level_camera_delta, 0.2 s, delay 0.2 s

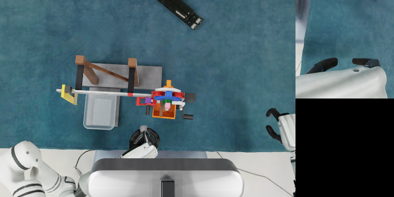R 392 948 105, -43 85 31, -8 -38 92, 29, tips 2 103 111, -9 126 137, -14 82 80, -29 82 69, -48 84 66. L -12 957 77, 6 63 77, 97 -22 11, 23, tips -5 98 110, 14 117 136, 14 82 75, 29 81 63, 47 85 58. Camera 1135, 0 98 19, 100 0 0

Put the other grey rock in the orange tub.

R500500500500500500507t500500500i500499500m500500500 L567488548513528512481t500500500
